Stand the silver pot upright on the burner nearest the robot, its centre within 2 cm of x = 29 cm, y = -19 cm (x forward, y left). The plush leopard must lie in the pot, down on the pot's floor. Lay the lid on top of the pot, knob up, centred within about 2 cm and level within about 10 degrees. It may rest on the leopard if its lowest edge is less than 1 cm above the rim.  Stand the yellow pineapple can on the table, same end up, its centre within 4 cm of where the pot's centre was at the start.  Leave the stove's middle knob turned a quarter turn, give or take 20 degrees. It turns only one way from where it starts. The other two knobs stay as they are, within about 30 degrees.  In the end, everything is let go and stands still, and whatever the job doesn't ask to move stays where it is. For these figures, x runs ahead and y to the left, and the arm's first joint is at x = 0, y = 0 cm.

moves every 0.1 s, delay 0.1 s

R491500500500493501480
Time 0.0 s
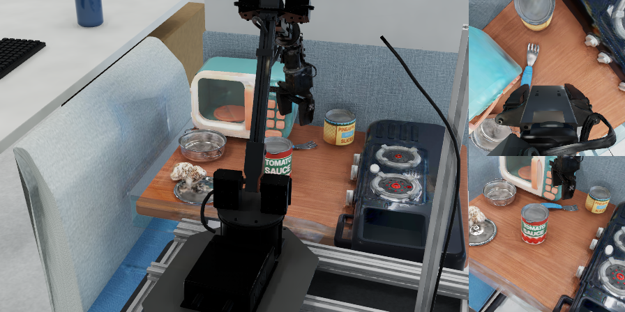C529 R529645549513599503443505582052

R483499502500486502480
R471500501499477503490
R460501501498470503500
R452504501497466504500
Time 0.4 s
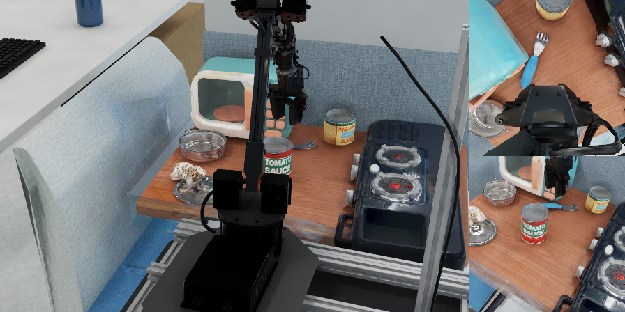C529 R523646548509600502426505567033

R449507501496463505500
R450511505496468504500
R453515510498473503500
R461521512498481502500
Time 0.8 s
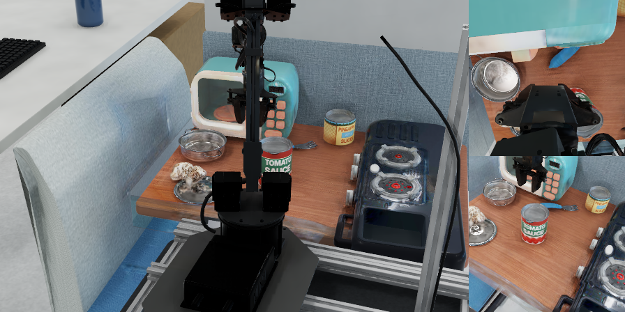C529 R505649549502600501404501528033

R468521513499490502500
R478518511499495501500
R486514508
R493508504
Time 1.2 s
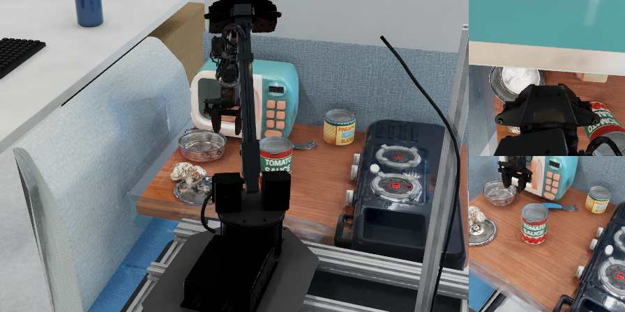C529 R495656554500600500401500516033

R496503502
R497500502
R497499502
R497500501
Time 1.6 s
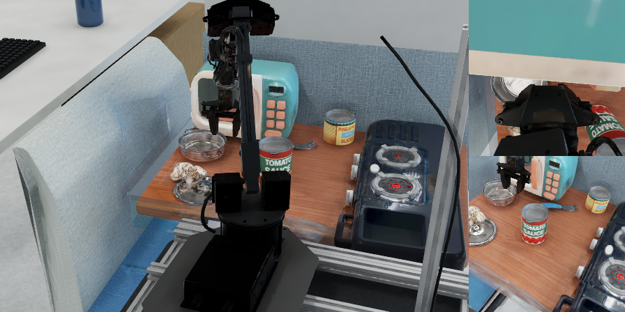C529 R494657555500600499401500515033

R497500501
hold
hold
hold
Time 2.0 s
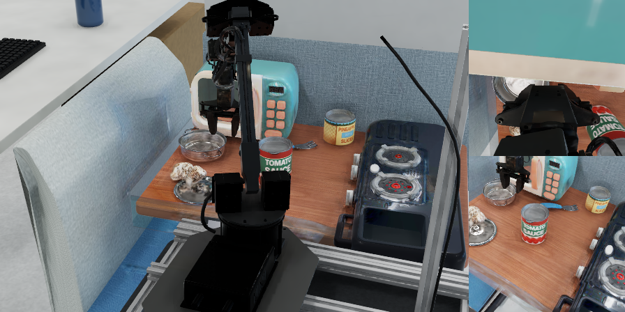C529 R493657555500600499401500514033

hold
R500513499
R500525498
R500528498
R500524498
R500514499500501500468
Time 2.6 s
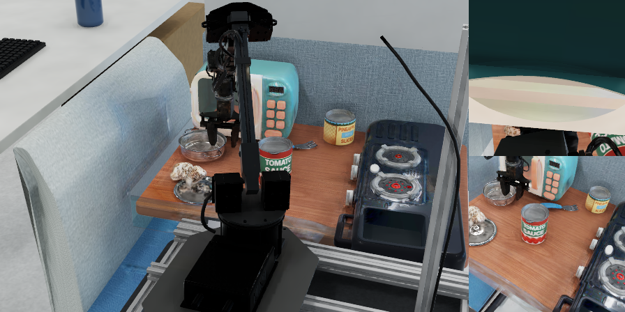C529 R493664555500600499401500514033

R500506499500501500468
R500502500501500500483
R501501500501500500491
R501501500501500500491
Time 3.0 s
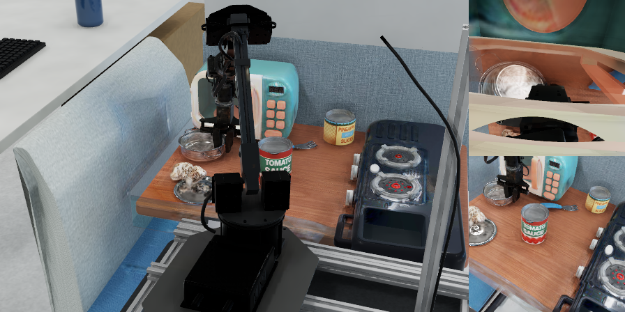C529 R493666554500600498401500514010

R501501501501500500491
R501485499
R501468497
R504458490
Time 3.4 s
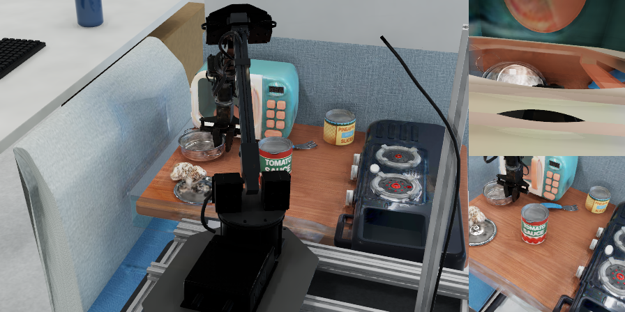C529 R493664554500600499401500514010

R508454485501500500492
R507461488501500500492
R507470492501500499492
R505483496
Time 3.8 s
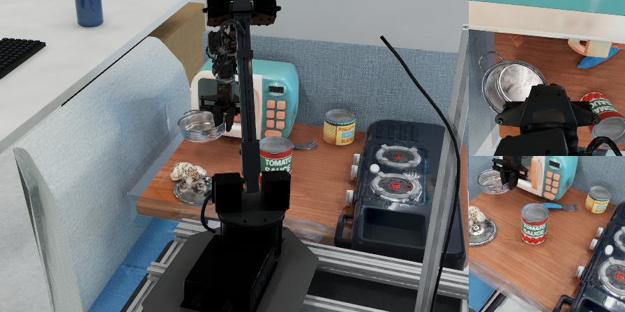C529 R494651549499600499401499514009

R503492498
R503495499
R503496500
R503495500
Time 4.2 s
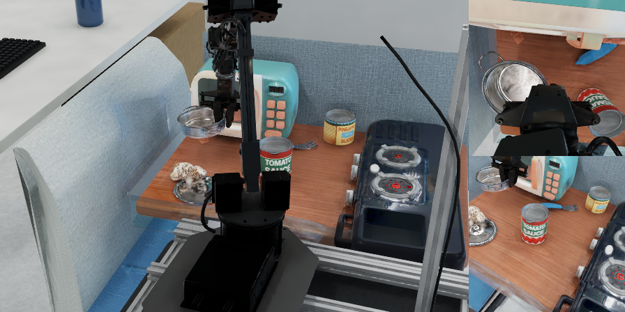C529 R494649548499600499401499514009

R503495500
R502496500
R502497500
hold
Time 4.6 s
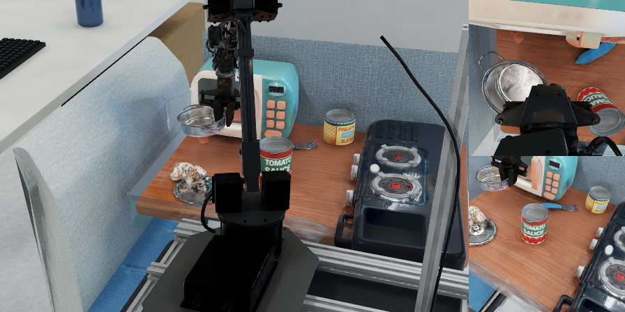C529 R494648548499600499401499514009

hold
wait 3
R508494494
R513488487
R525477478501503501492
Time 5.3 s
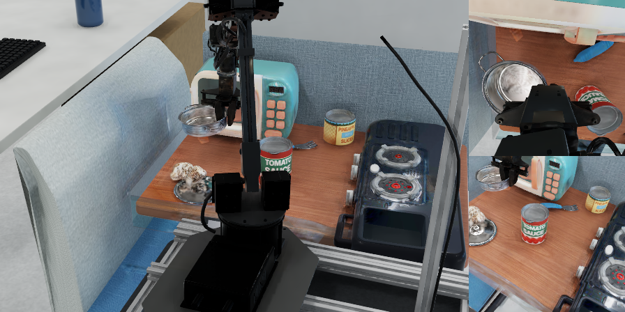C529 R495646546499600498401500514009

R534472471501505501492
R545475469503512501492
R552481469504518502492
R558491468503524502492
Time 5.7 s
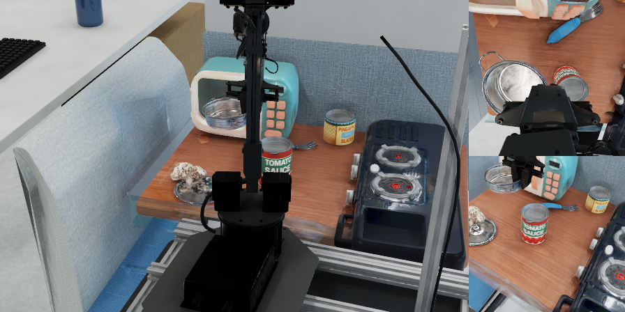C529 R509638534499600498402499522009

R561497468504529502492
R561500467503530502492
R562500466503529502492
R562503467503527502492
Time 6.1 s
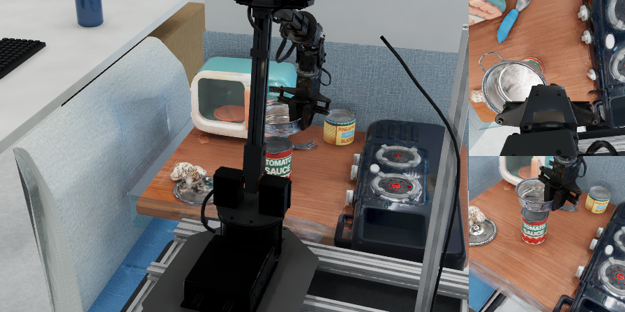C529 R531636521496600501416496554009

R562506465502526502492
R561507466502524501492
R561508466503522501492
R555510467503518502492
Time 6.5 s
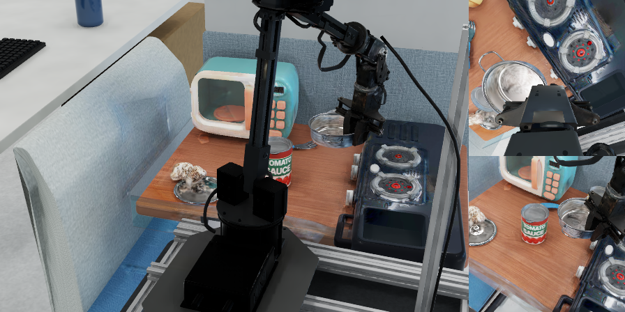C529 R553638508494600505436492577009

R553510469503515501492
R542512474502512501492
R534514479502510500492
R518522487501506501492
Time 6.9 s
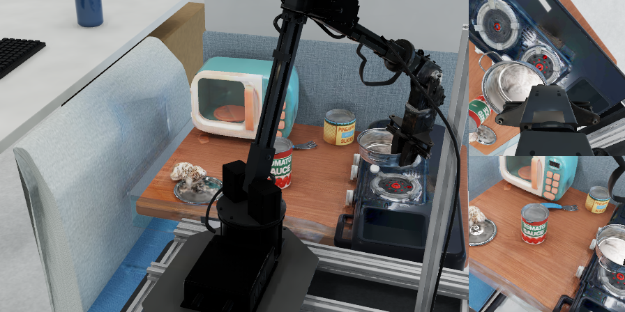C529 R571641497493599509450489586009

R507529493500504501492
R501528498
R499522501
R500516501
